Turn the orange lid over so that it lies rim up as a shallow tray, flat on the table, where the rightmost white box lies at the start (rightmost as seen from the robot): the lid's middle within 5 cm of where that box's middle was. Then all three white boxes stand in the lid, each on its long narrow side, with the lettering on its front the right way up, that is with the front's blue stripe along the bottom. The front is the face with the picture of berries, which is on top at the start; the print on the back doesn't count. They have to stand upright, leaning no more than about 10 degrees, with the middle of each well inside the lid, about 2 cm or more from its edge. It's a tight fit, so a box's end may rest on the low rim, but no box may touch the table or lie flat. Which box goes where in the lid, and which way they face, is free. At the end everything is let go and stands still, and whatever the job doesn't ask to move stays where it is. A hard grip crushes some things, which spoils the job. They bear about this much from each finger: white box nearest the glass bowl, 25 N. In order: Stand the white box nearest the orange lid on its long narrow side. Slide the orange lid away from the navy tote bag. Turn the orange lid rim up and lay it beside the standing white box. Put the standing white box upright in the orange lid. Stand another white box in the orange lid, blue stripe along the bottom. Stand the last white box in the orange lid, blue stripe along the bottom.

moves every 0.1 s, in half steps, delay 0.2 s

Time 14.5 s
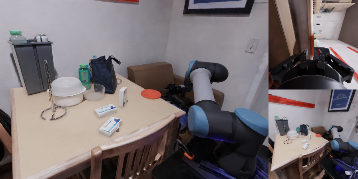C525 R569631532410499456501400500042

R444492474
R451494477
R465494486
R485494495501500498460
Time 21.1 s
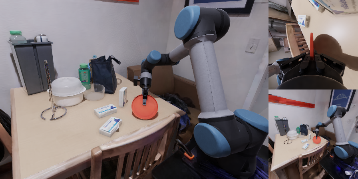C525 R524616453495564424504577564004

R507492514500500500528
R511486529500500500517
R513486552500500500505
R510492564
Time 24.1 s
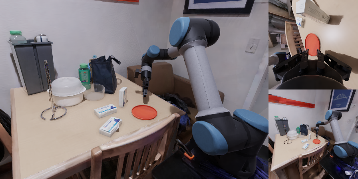C525 R526611478496568427491572568032

R476410509542432553524
R474438508538426546524
R476452509535422543512
R477476507533420538500
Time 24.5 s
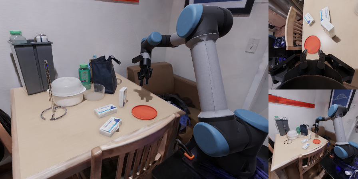C525 R523595480497582442449549571044

R477486507534418536500
R475494506530416534500
R475494506529414533500
R475492506522414533500
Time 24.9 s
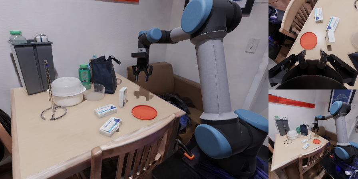C525 R518591482499592462408515538056

R475494506520412532500
R473492505517412530500
R474494503515410529500
R474492503510410527500
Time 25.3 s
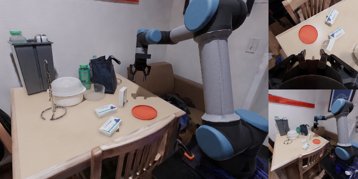C525 R514591483497597474401493485056

R473492505508408526500
R473492505505408527500
R473496505503410530500
R473496505500410533500
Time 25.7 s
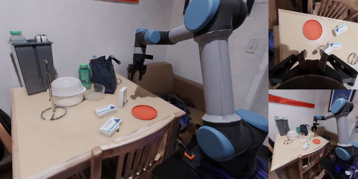C525 R511590484495597477422482440056

R473496505497412534500
R473496505494412537500
R473496505493414539500
R475498506489416541500
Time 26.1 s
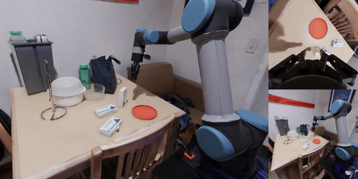C525 R506590485489595472479470407056

R476498504489416543500
R478502505489418548500
R476504504490420550500
R475510506490426555500
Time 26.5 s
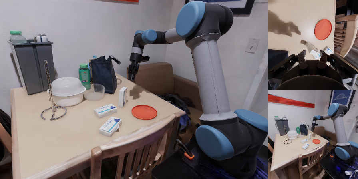C525 R501590485483589458537466413056

R475514506488428558500
R478518505488432558500
R479520503489436557500
R484528497493458539500
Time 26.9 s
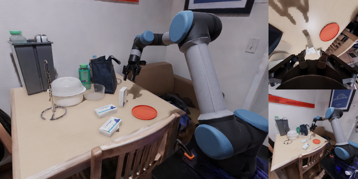C525 R497592486478579442581482444056

R486534491496478522500
R494524493499496506500
R495510496
hold
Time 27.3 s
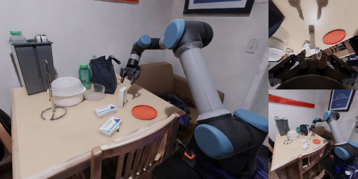C525 R495597485476571433594499466056

hold
R498496499
R498496499
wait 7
R494512489
R490526475501502498500
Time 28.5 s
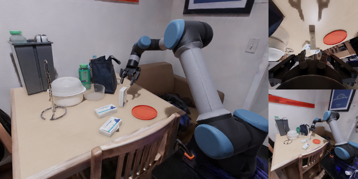C525 R494598485476570433594500466056

R486540460
R484546455
R487538463
R489528473
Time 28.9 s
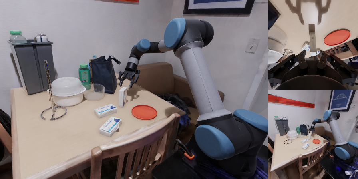C525 R492603480476571434594500465056

R494512489500500500470
R498504495500500500470
R500500500500500500471
R500500500500500500486
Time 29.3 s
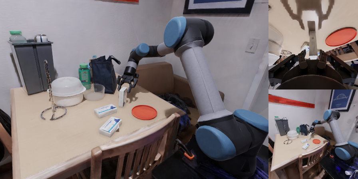C525 R491608475476571434594500465048

hold
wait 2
R503480499
R504458497503502499500
R512442484519502491500
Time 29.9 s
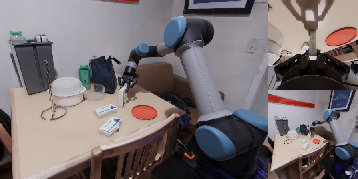C525 R491607475476571434594500465026

R520442472536504484500
R535464448559504473500
R543484436573506466500
R551502424584506462500
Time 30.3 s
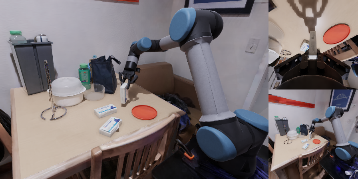C525 R493599472480581445593498464026

R550504426585508460500
R550512426584508462500
R550516426584508462500
R550524426584506462500
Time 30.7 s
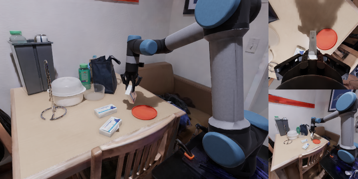C525 R502599459501600492591496459026

R551528424585506460500
R547530429580506462500
R546530431576506465500
R532534460550506477500
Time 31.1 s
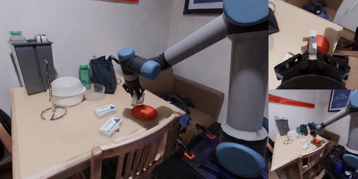C525 R511603446525587543588498453026

R523538484528504487500
R510526502506502496500
R504514500
hold
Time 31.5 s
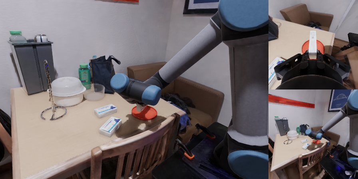C525 R516608439537567564587500450026

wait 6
R509510518
R517520534
R533534557
R538540569
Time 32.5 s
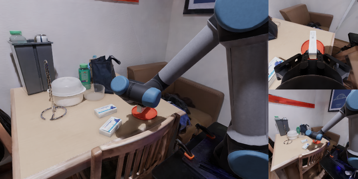C525 R518610440537566565587500450026

R535538558
R523532540
R512526517
R509524509
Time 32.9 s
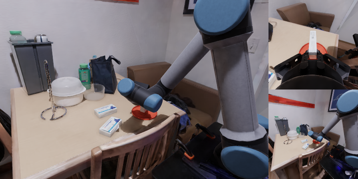C525 R523616450537566565587500450026

R505516503501500498513
R504508502501500498513
R502502501500500500512
hold
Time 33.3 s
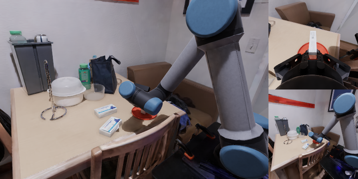C525 R524620452537566565587500450032

hold
hold
hold
R495484487
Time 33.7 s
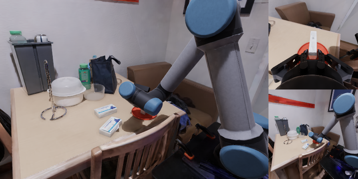C525 R524620452537566565587500450039

R486468474
R471444453500500500540
R460432444500498500540
R433450422499496502540
R412478406499494502534
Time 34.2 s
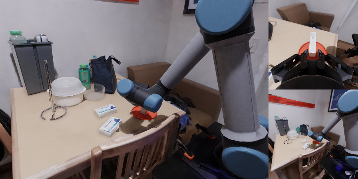C525 R522614447538566565587499450045

R394502393496494503522
R394506393496494503510
R394508393496494503500
R394508393496494503500
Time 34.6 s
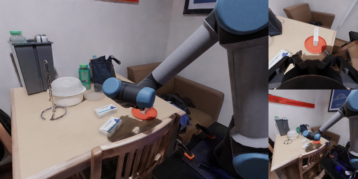C525 R506610430535567565588499453085

R394508393496492503500
R394510393496492503500
R403512401497494501500
R410514409497494501500
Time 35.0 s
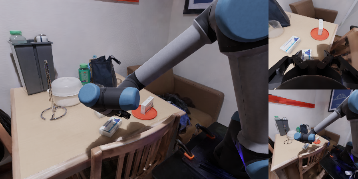C525 R487611412531569565590500457085

R445524448
R474532479
R499526502
R500512500
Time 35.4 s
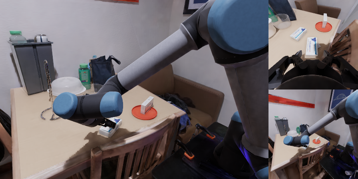C525 R474614398528570565592500460085

hold
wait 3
R501516512
R504530524
R510548540
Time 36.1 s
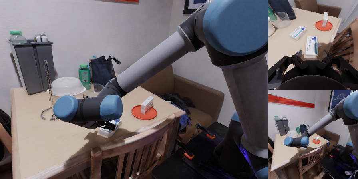C525 R474616399528570565592500460085

R515552547
R514544540
R512530530
R507514514498500499474
